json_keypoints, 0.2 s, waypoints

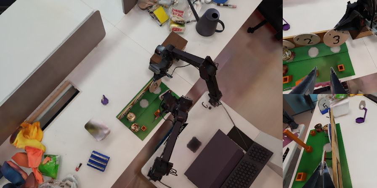R 365 -122 136, -12 89 -44, 96 -1 -28, 4. L 235 -54 191, 68 -15 -72, -22 -98 0, 25. Camera 152 249 1498, 16 -18 -97, -76 -65 0
{"right": {"points": [379.6, -228.8, 189.2, 353.6, -122.2, 139.1, 376.5, -122.4, 132.4]}, "left": {"points": [154.3, -36.1, 278.0, 230.6, -75.7, 191.3, 240.3, -31.9, 191.5]}}

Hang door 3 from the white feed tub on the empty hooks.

{"right": {"points": [380.0, -228.7, 187.3, 358.1, -122.2, 135.6, 377.5, -122.4, 130.7]}, "left": {"points": [154.3, -36.1, 278.1, 230.7, -75.7, 191.5, 240.3, -32.1, 191.6]}}
